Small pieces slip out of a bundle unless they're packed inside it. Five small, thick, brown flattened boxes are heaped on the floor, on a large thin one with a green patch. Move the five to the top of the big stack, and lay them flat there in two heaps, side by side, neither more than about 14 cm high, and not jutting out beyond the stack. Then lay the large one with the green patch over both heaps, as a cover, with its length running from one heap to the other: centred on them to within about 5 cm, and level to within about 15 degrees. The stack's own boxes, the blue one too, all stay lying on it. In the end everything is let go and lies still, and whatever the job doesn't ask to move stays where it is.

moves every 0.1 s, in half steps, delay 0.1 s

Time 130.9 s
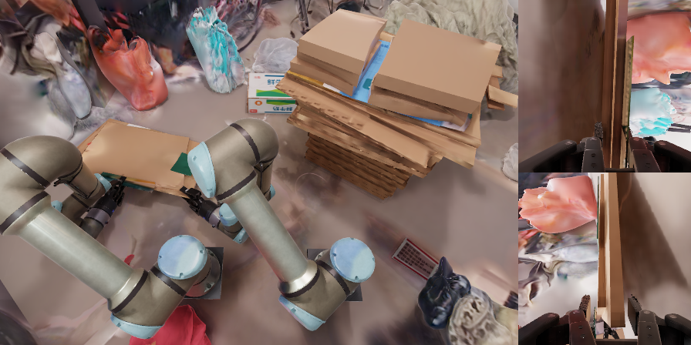C561 R422779380420511559496597475050 L362776393520526595507403525021

R519496486
R541494472
R554490461
R558490457
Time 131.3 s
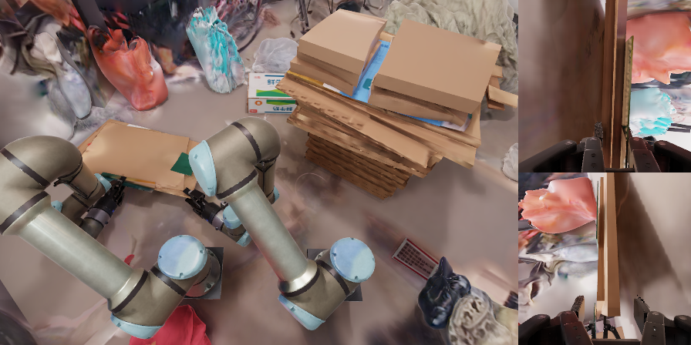C561 R427778376420512559496597475056 L362776393520526595506403525021

R552490463
R530476481
R513464493
R500428500
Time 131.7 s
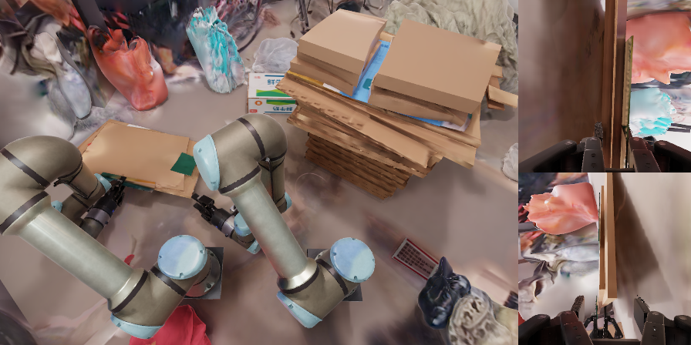C561 R435775370420512559496597475056 L362776393520526595506403525021

R504408496
R492366501510494503500 L500490502
R477348506520486504500 L500478502
R461332510536478505500 L499446508502498498490
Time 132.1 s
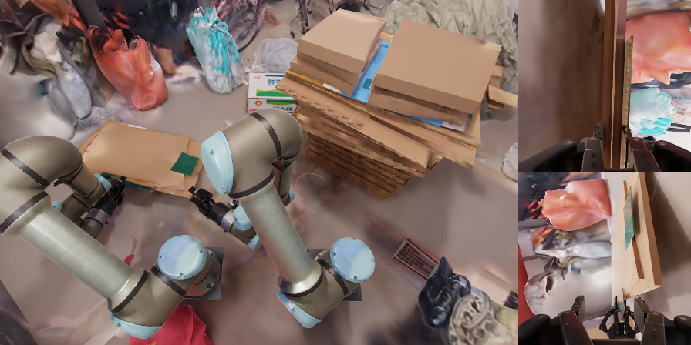C561 R434757370419509558495597478056 L362775393520526594506403525021

R455334512544476506500 L499424512504498498490
R453332510554474505500 L498394518506498499490
R455330508558472505500 L498380518506498501490
R462328500566472502500 L498366520506498499490
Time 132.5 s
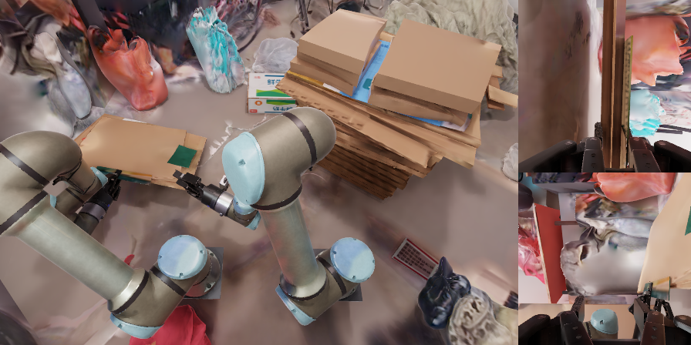C561 R426726372411492544493600506056 L361761395519524595505403523021

R468330495570472503500 L498368518506498499490
R479326488580472500500 L498368518506498499490
R487328485586472500500 L498368518506498499490
R502326484595478499500 L500368520506498499490
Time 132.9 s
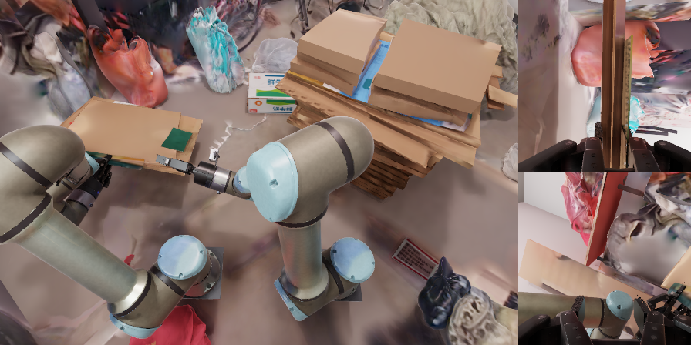C561 R421695370405476519488587548056 L361737398518520596504402520021

R509328487597482499500 L504368520506498499490
R523328492601488497500 L510368519506498501490
R531332495603490496500 L514368519
R542334498605494496500 L522366520504498500490
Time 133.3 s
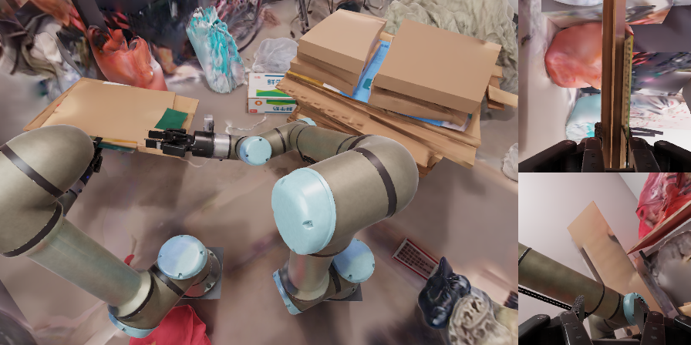C561 R423664368404474491481543588056 L362714401516517597502401516021

R548338501605498494500 L528362523
R556340499605502494500 L540354522504498498490
R559340496605504494500 L548350523
R563342490603506492500 L560346524
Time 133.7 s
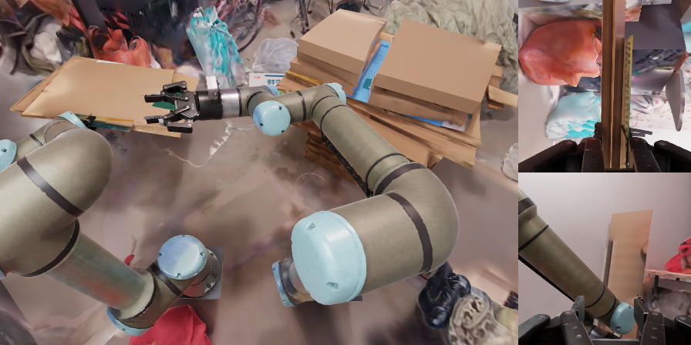C561 R432634368403489478480479596056 L368689405515515598502401515021

R565344488601508490500 L566350524
R570346479600512487500 L570350523
R571348473598512485500 L572352523
R570352458594514483500 L580356524
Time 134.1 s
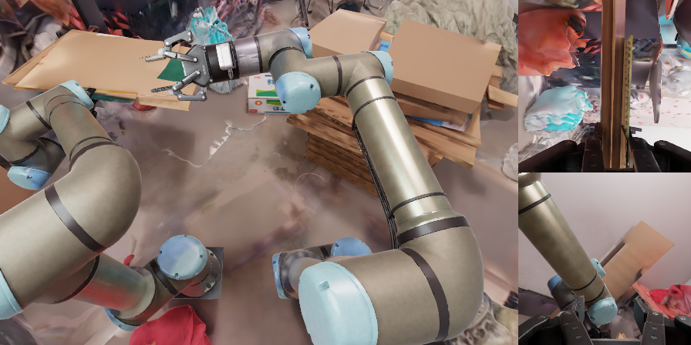C561 R444605365402510483481427565056 L379662409515515598501401515021

R567354452592514483500 L590362525502502500490
R566360436592516481500 L606376522504504500490
R565362428592516479500 L617386521504504500490
R563370412591520472500 L635406519504506500490
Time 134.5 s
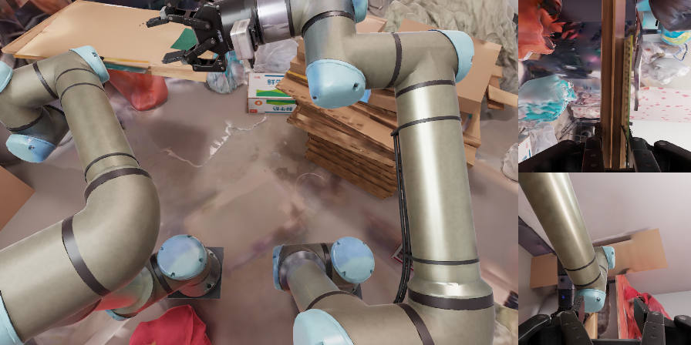C561 R457579355404526503475404515056 L396638413517514598502401514021

R559374403587520470500 L641416519504506500490
R553384388585522468500 L653440519506508501490
R547392382585524468500 L655454517506508499490
R537414387573522471500 L661474513506510499490
